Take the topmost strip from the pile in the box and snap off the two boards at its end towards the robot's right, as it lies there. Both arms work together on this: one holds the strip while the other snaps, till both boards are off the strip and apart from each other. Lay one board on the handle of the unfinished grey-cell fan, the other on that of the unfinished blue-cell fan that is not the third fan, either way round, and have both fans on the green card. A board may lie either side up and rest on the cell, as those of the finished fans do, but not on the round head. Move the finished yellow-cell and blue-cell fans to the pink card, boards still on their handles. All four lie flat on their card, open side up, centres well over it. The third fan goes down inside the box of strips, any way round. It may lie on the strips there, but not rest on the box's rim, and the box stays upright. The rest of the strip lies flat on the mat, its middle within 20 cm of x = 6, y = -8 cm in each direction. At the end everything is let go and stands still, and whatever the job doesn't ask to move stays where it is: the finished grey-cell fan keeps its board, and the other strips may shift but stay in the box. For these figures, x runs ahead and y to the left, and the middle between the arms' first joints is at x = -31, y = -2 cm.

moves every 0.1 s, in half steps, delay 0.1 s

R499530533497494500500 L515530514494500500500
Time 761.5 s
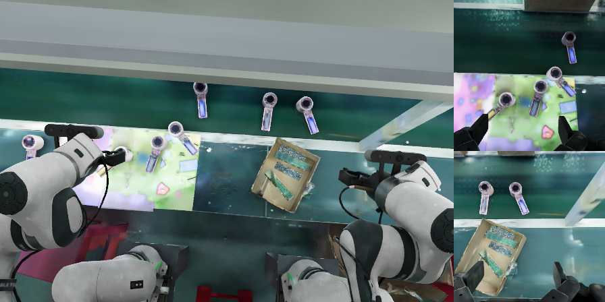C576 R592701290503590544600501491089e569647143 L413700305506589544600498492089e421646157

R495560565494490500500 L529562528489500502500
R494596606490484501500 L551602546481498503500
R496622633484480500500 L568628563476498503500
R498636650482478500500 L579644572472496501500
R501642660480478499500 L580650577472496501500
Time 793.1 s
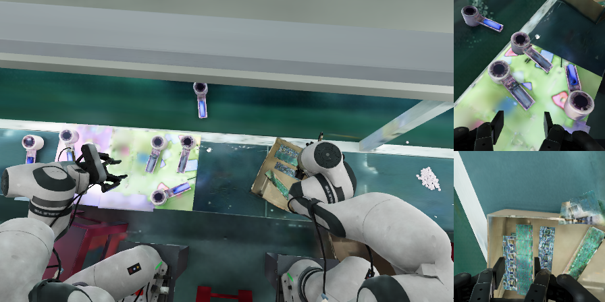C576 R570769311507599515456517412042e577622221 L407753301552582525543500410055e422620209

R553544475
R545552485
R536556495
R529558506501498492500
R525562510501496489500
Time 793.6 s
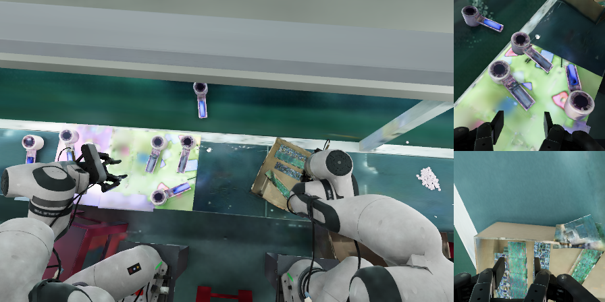C576 R575775307503599515455515412042e574622224 L407753302552582525543500410055e422620209

R525560510499496487500
R525558510499496490500
R525550513498498491500
R522546516
R517534514
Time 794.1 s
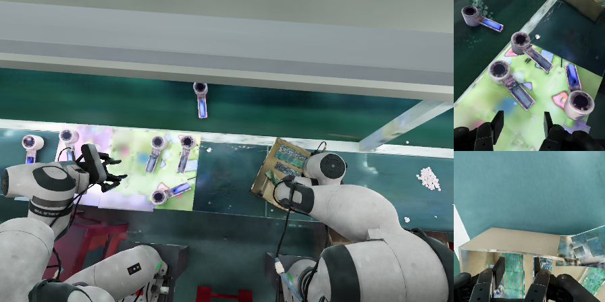C576 R576783307506599516456517412042e564626234 L407753302552582525543500410055e422620209

R513526512
R510520512
R509516511
R508514509
R508514509
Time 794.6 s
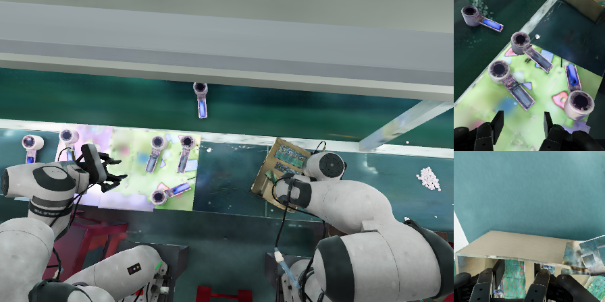C576 R577785308507599516456517412042e563627237 L407753301552582525543500410055e422620209

R508512509499498498460
R508510506499498498460
R505506503499500498461
R502504499500500500472
R497502497500500500482
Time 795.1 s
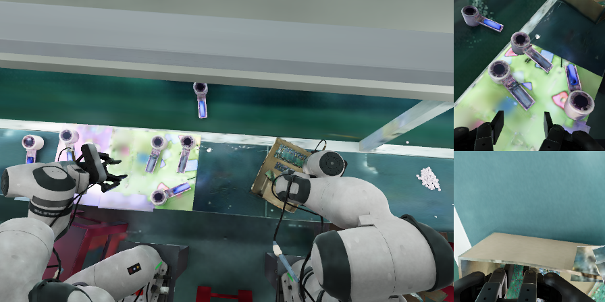C576 R578786309508598516457517411015e562628239 L407753301552582525543500410055e422620209

R496504495500500500487
R495490494499500498489
R495476491499500498489
R486454491498500501489
R474434485
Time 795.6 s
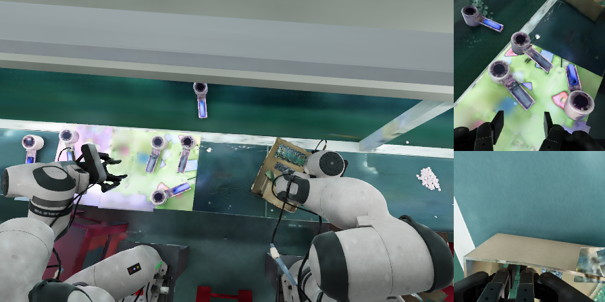C576 R580785310510598516458519411009e562628238 L407753301552582525543500410055e422620209

R460418482498502507493
R448408474498504510500e672458375
R440410462495504512500e702468370
R500500500500500500500
R500500500500500500500
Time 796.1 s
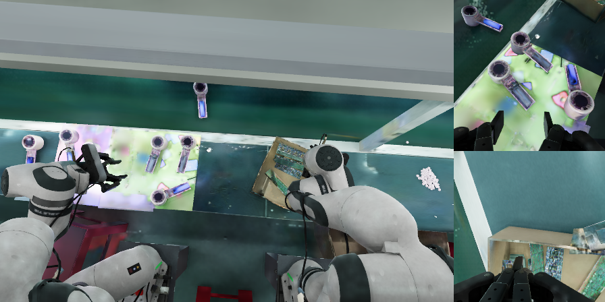C576 R577774312512598518461521411000e567624228 L407753301552582525543500410055e422620209

R511516501
R510522496499498493500
R502518493
R498510491
R495504491
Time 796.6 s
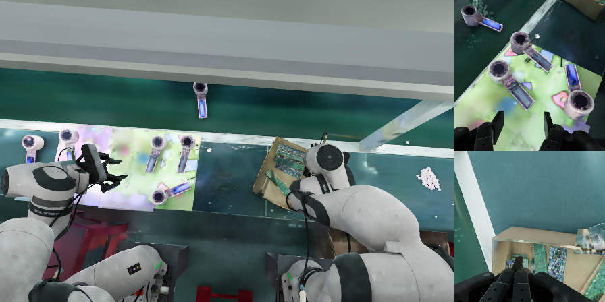C576 R578774313513597518461522411000e567624228 L407753301552582525543500410055e422620209

R492502491
R492500491
R492500491
R492500491
R492500491
R492500491
R495500494
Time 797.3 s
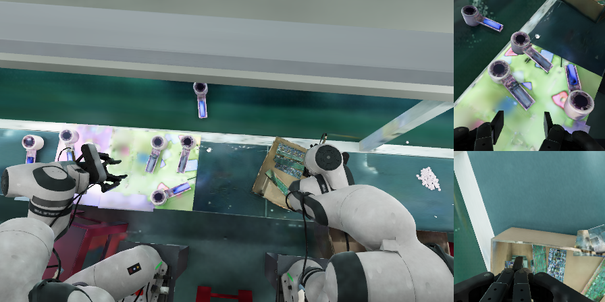C576 R578775313514597518462522410000e566624229 L407753301552582525543500410055e422620209

R496498495
hold
hold
hold
hold
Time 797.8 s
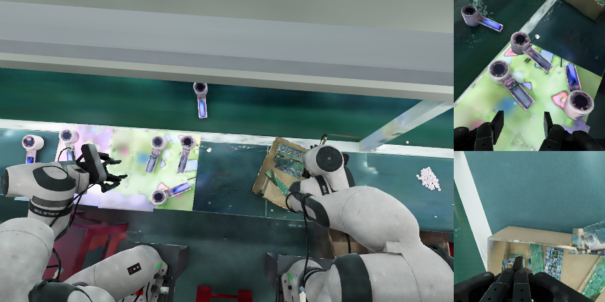C576 R578775312512598518461521410000e567624228 L407753301552582525543500410055e422620209

hold
hold
hold
R496488501496500501519
R489478502492498507519
